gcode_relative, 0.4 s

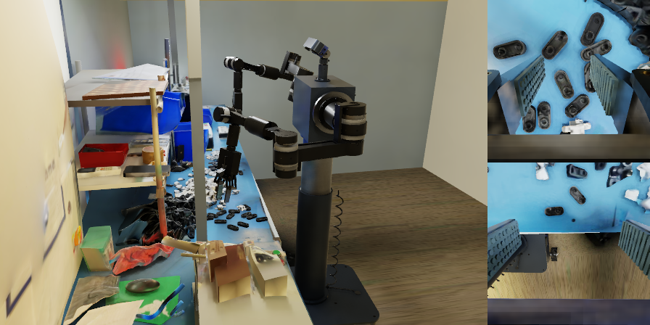R 324 -430 233, 2 1 -100, 1 -100 -1, 84. L 437 130 101, 18 12 -98, 57 -82 1, 44. Camera 521 1776 857, -10 -93 -34, -99 10 0

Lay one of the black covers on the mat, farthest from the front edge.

T2 G91 G1 X13.2 Y-38.3 Z-30.1 A0.7 B-1.1 C3.9 S45.1
